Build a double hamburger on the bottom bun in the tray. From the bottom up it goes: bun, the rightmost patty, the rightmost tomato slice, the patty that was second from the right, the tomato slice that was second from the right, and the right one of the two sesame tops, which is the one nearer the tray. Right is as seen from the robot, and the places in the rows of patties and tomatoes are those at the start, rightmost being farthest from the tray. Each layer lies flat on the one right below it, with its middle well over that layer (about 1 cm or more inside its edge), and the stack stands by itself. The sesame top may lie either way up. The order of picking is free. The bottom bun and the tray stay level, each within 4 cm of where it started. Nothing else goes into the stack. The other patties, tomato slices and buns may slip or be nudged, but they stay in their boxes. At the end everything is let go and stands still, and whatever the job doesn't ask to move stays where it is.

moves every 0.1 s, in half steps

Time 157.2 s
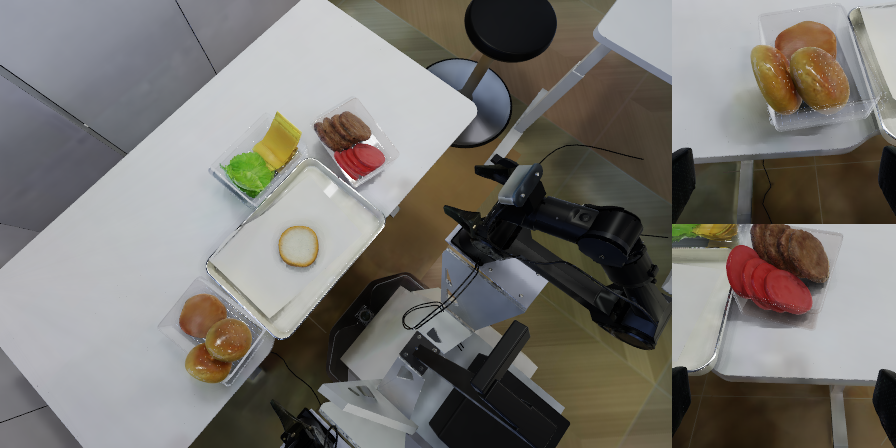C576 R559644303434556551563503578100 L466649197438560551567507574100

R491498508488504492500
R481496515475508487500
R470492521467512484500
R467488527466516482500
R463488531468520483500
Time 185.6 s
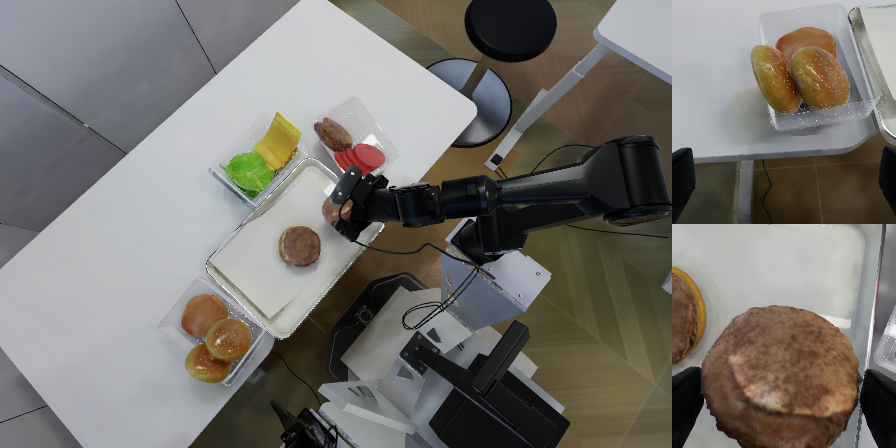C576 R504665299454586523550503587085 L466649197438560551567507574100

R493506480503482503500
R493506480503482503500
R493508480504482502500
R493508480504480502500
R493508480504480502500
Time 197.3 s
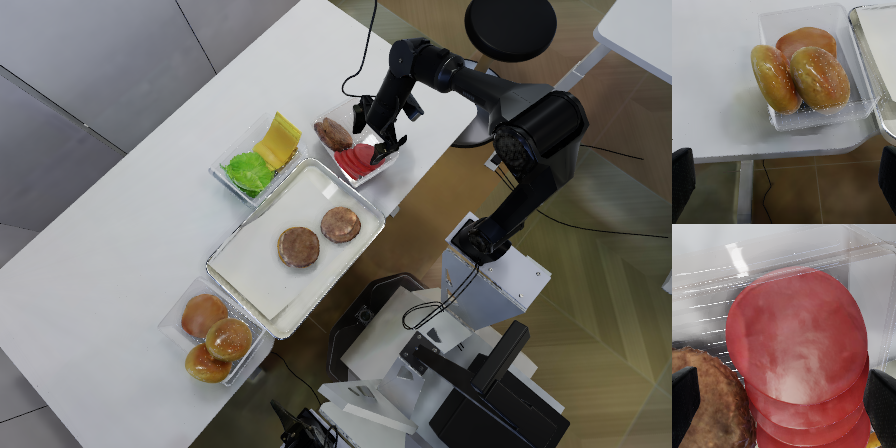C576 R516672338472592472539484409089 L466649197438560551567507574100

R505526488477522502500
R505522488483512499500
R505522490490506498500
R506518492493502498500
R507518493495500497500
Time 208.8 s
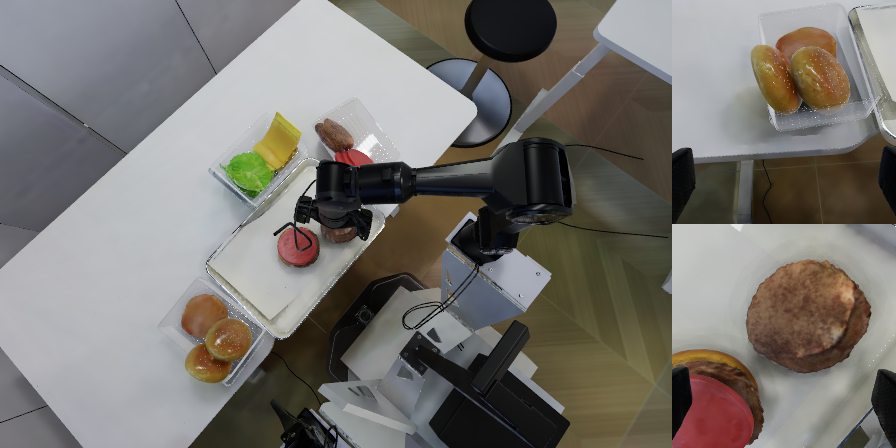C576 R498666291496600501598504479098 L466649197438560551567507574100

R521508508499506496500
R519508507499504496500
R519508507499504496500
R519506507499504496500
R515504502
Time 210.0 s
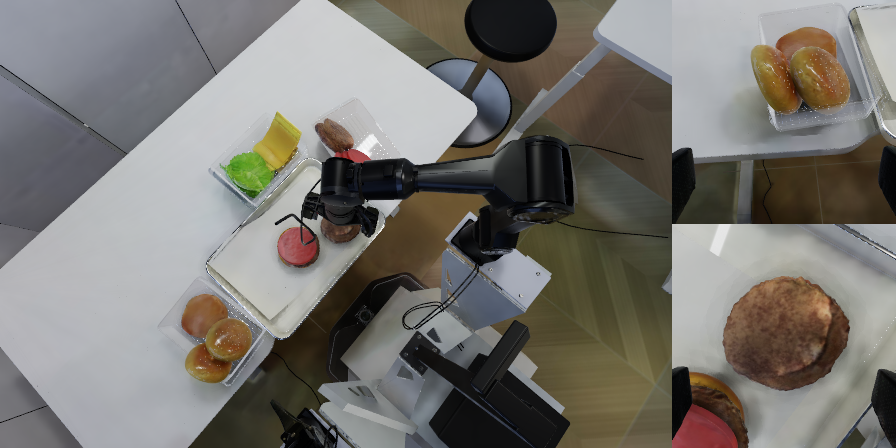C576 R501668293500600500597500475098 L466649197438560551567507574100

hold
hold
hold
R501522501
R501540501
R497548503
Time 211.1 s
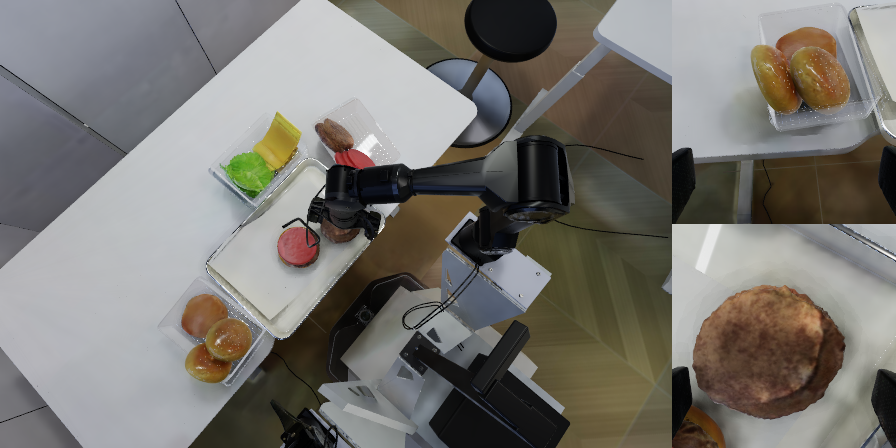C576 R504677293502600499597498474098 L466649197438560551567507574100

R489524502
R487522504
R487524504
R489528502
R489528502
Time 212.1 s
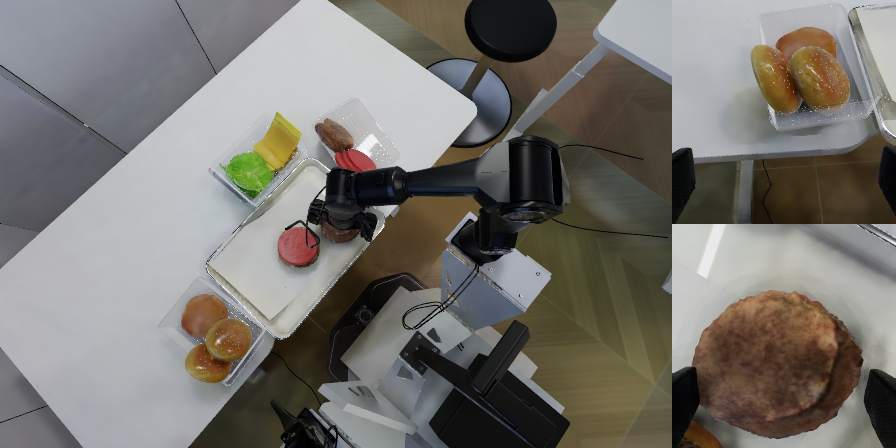C576 R502680293500600500597500474089 L466649197438560551567508574100

R493514501500498500494
R496512501500498500494
R497510500501500499494
R497512500501500499494
R499512501500500497494
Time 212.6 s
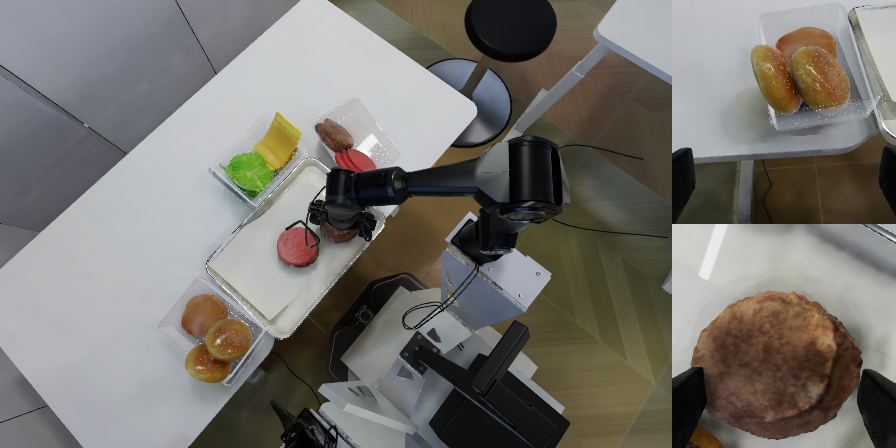C576 R502680293499600500596501474082 L466649197438560551567508574100

R499512501501500499494
R499512501501498499494
R499512501501498499494
R500512503500498497494
R500512503500498497494
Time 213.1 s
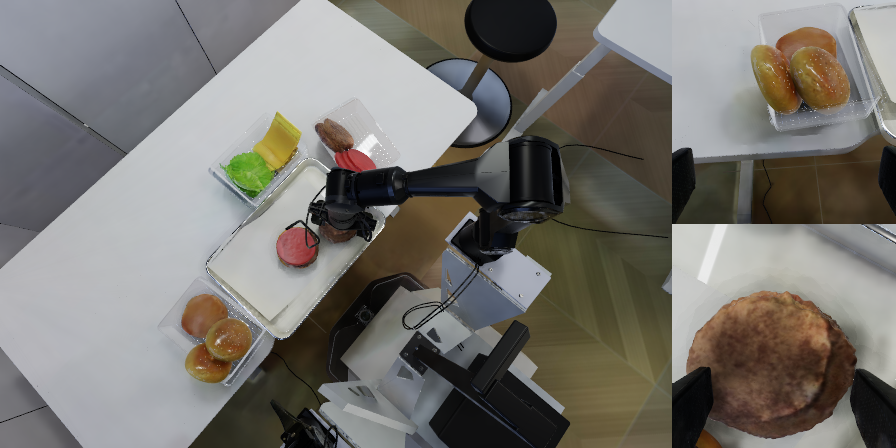C576 R502680293499600500596501474074 L466649197438560551567508574100

R499512501500500497495
R499512501
R497512500
R497512500
R497512500
R499512501
R499512501
R497512500
R497512500
R497512500
R497512500
R497512500
R499512501
R499494501
R499476501
R499480501500510497529
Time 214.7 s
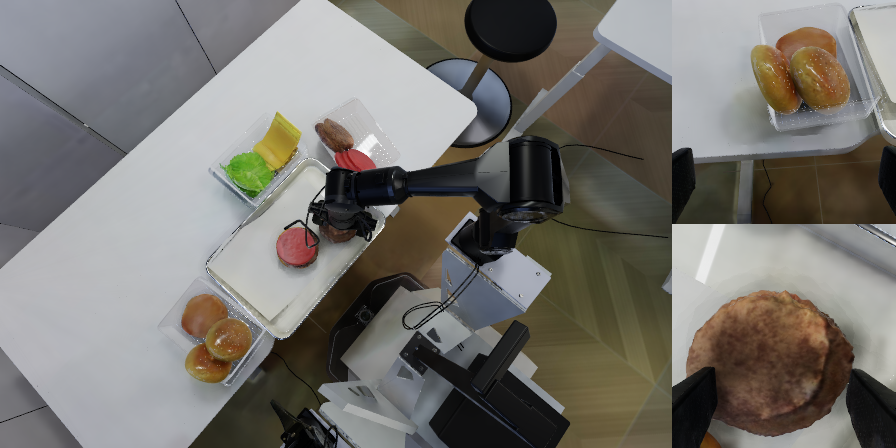C576 R503680293501600499596499473077 L466649197438560551567508574100

R494482503500524500529
R487486504500534503516
R486488505501536504500
R484490506501538504500
R485492508500538503500
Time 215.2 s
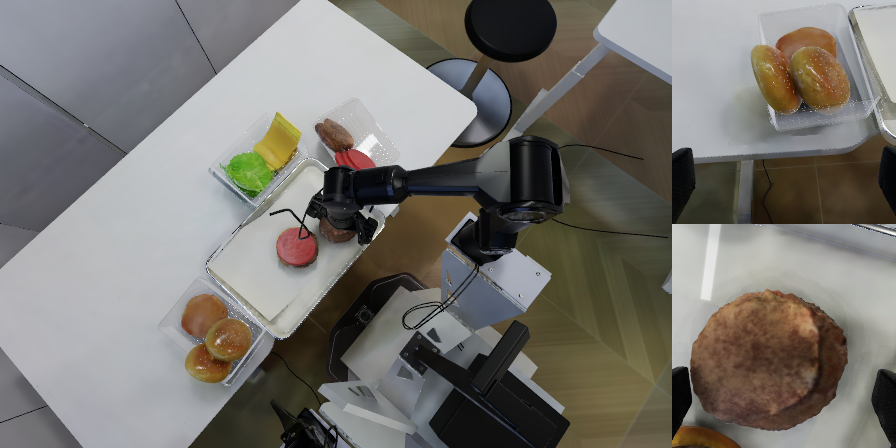C576 R502678293501600499588499453099 L466649197438560551567508574100

R487500506500526503500
R490508507500514503500
R490512504
R490510504
R493512504
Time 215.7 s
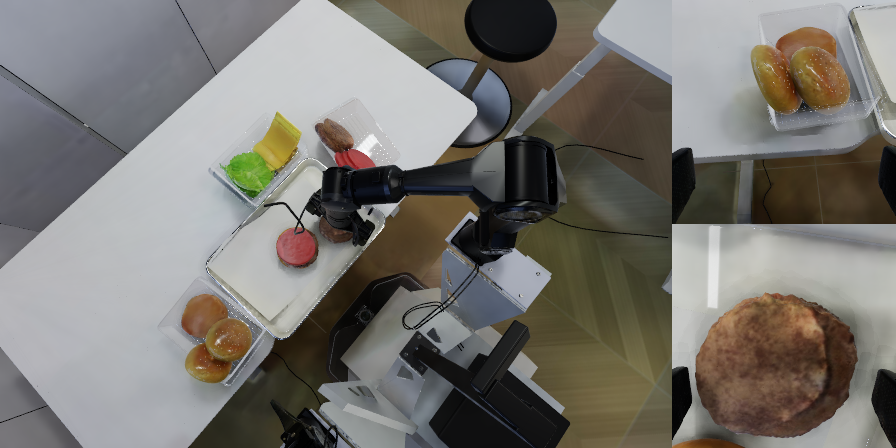C576 R502680294501600499584499445099 L466649197438560551567508574100

R494514503
R494518503
R494516503
R494510503
R494504503
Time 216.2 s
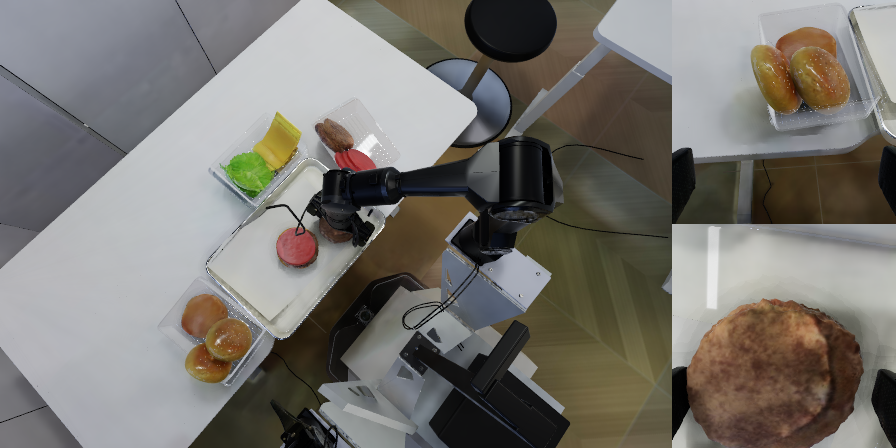C576 R502683294501600499584499445099 L466649197438560551567508574100

R493502501
R494502503
R494500503
R496500501
hold
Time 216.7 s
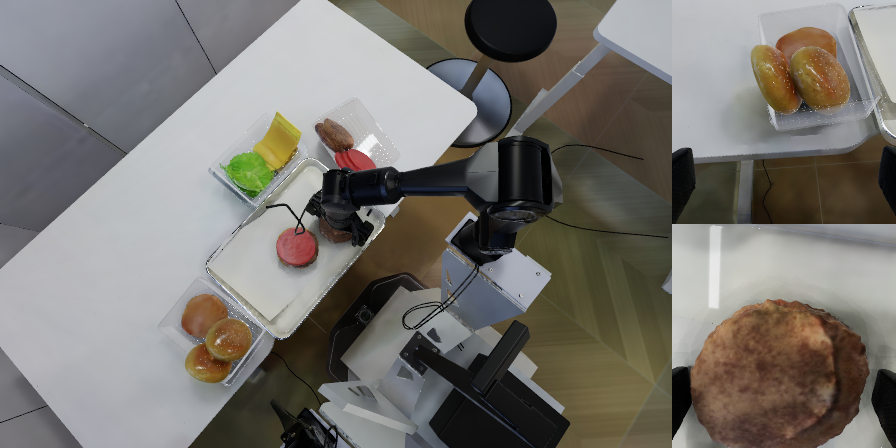C576 R501683294500600499584500445099 L466649197438560551567508574100

hold
R497498500501500501495
R497498500501500501495
R499500499500500500494
R500500500500498500494
R500498500500498500494
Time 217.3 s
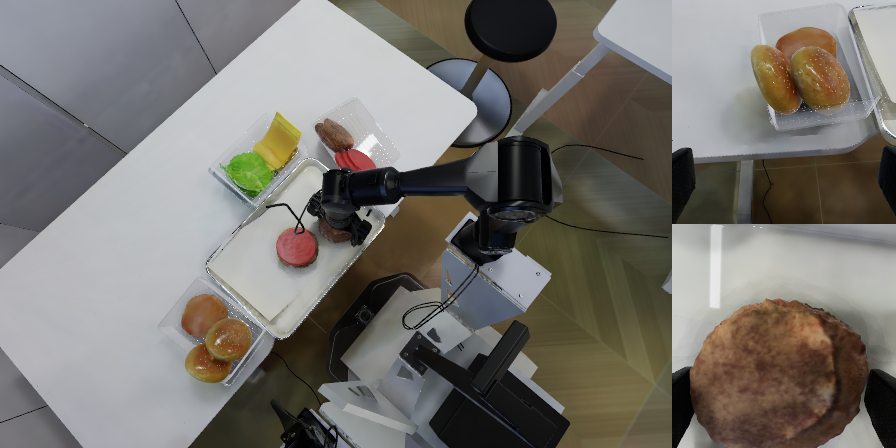C576 R501683294500600499583500445090 L466649197438560551567508574100

R500498500500498500494
R500498500500500500494
R500498500500500500495
R500500500500500500495
R500500500500500500507
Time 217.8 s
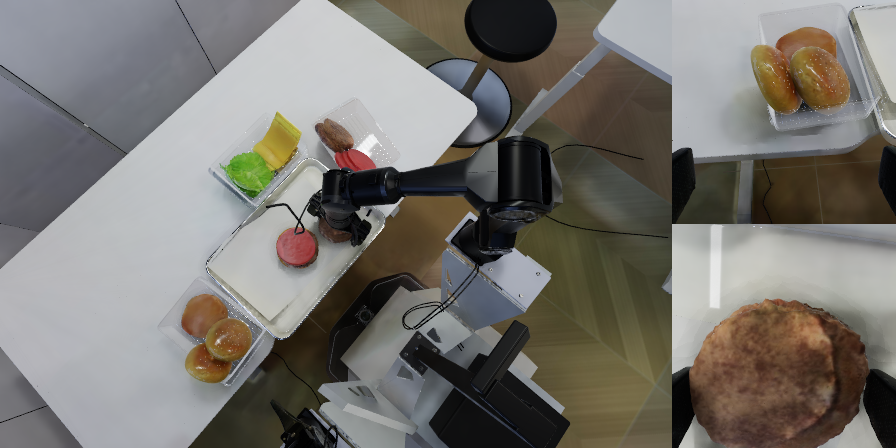C576 R501683294500600499583500445089 L466649197438560551567508574100

hold
hold
hold
R500484500
R500470500
R495434497502494509500
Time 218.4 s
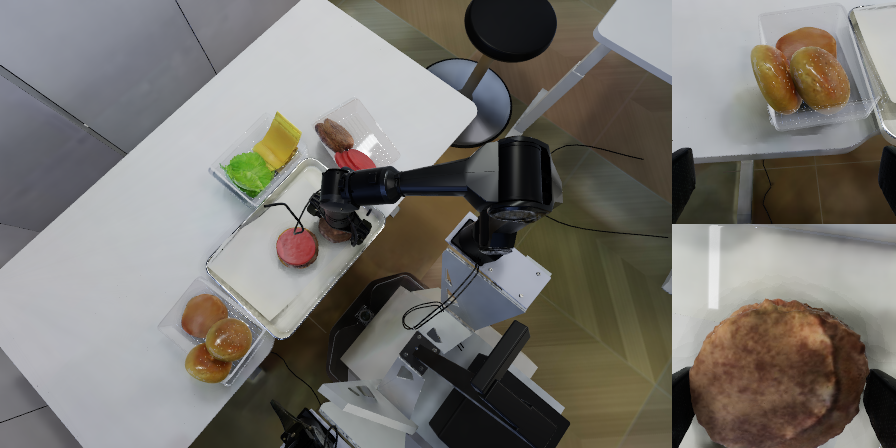C576 R501681294500600499583499445089 L466649197438560551567508574100

R490402495503490521500
R464400481503482524500
R444416467505474520500
R429446456502470511500
R433472458503472506500
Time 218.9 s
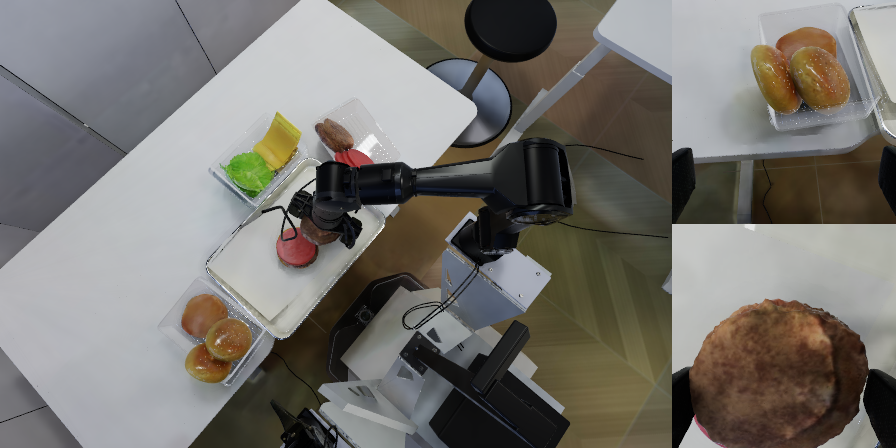C576 R491665289486599500589512456089 L466649197438560551567508574100

R442492466501478501500
R466498477501486499500
R471500480501488499500
R473500481500490500500
R471500480501490501500
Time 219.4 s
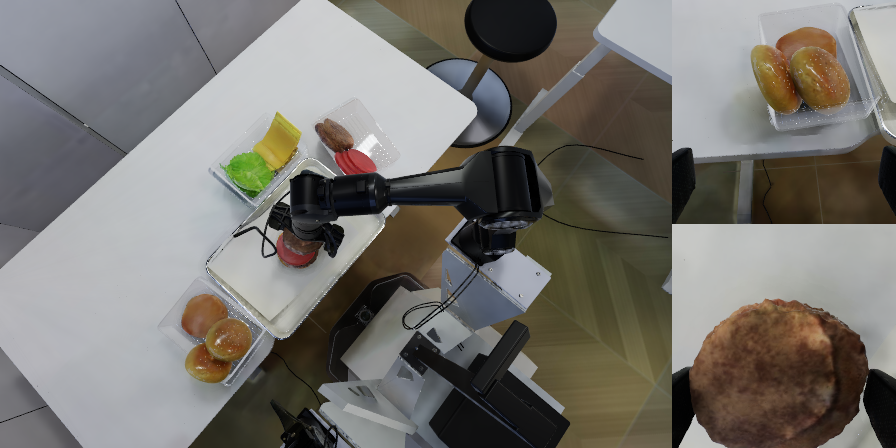C576 R482665284486599499593512465089 L466649197438560551567508574100

R476500482501490501500
R480498483500492500500
R484498488500492500500
R485498489500494500500
R485498489500494500500
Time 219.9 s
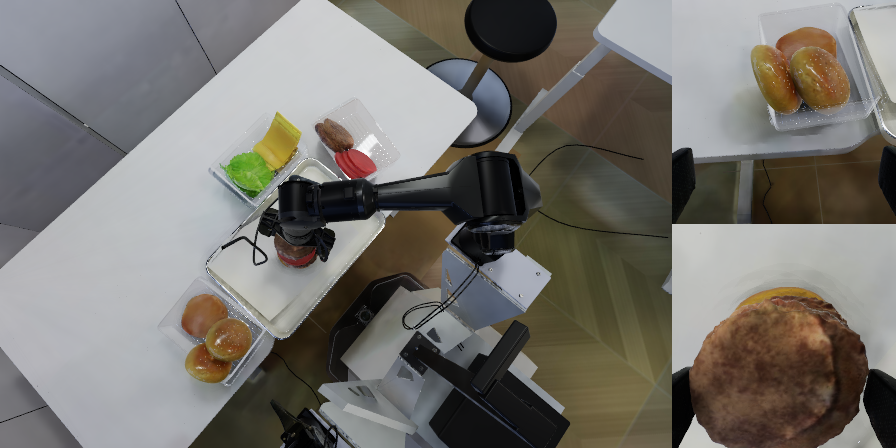C576 R478666282486599498594513468089 L466649197438560551567508574100

R484500488500494500500
R489498491
R495498491
R497498494
R500496494
R499496496
R499496496
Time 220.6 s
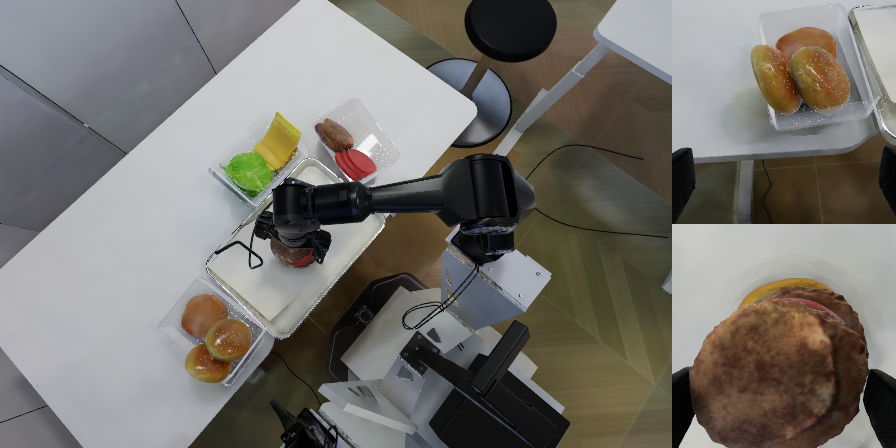C576 R476666281486599498594513470089 L466649197438560551567508574100

R499498496
hold
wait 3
R503506500500500497500
R501514501500500494500
R500518500500500494500
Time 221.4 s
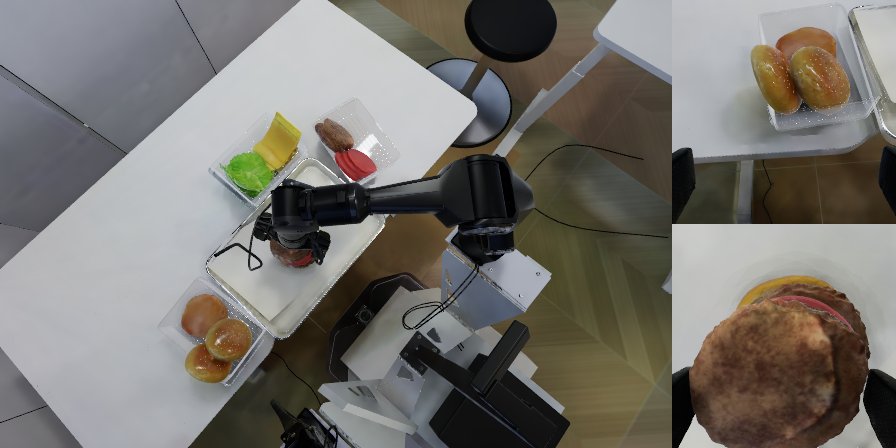C576 R476667281487599498595512471089 L466649197438560551567508574100

R500520500499500493500
R500514500
R501510501
R501508501500500497500
R501510501
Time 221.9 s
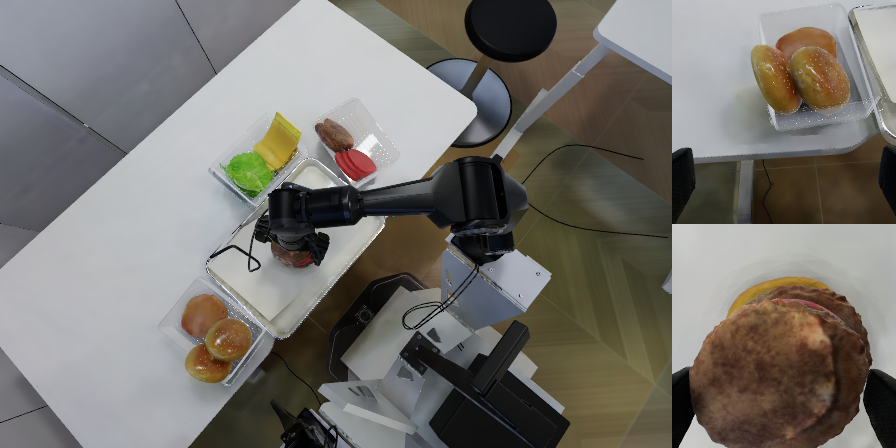C576 R476670280489599498595510471089 L466649197438560551567508574100

R501512501502500496500
R501510501500500497514
R501506501500500497510
R503502503501500499506
R501500504
